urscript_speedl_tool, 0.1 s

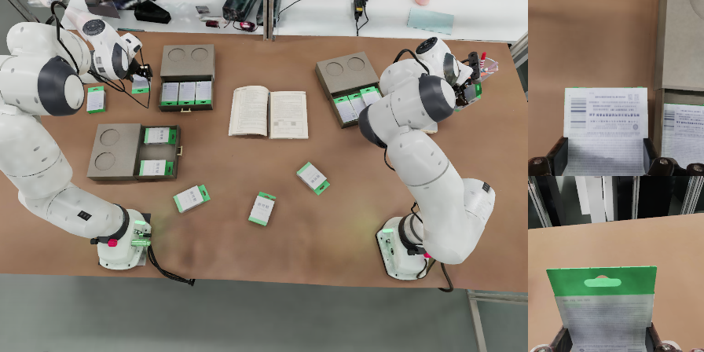R 814 936 693, 77 63 -12, -15 -1 -99, 67. L -530 971 804, -2 97 24, 99 0 11, 66. Camera 1073, 0 94 35, 100 0 0

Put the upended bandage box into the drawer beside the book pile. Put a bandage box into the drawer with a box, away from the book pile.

speedl(in_tool([-0.152, -0.144, -0.156, 1.06, -0.76, -1.16]), a=5) # right
rq_move(61) # right
speedl(in_tool([-0.035, 0.299, -0.009, -0.05, 0.02, 0.24]), a=5) # left
rq_move(63) # left
